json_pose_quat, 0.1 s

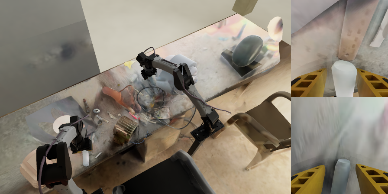R 553 -318 21, 29 -23 -93, -4 -97 23, 49. L 266 298 19, -8 2 -100, -33 -94 0, 44. Camera -194 189 1037, 48 -31 -82, -52 -85 2
{"right": {"position": [0.553, -0.318, 0.021], "rotation": [0.116, 0.982, -0.004, 0.148], "gripper": 0.049}, "left": {"position": [0.266, 0.298, 0.019], "rotation": [0.004, -0.985, 0.169, 0.039], "gripper": 0.044}}

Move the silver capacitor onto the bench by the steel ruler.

{"right": {"position": [0.549, -0.315, 0.014], "rotation": [0.109, 0.984, -0.004, 0.138], "gripper": 0.047}, "left": {"position": [0.265, 0.298, 0.017], "rotation": [0.004, -0.985, 0.169, 0.044]}}
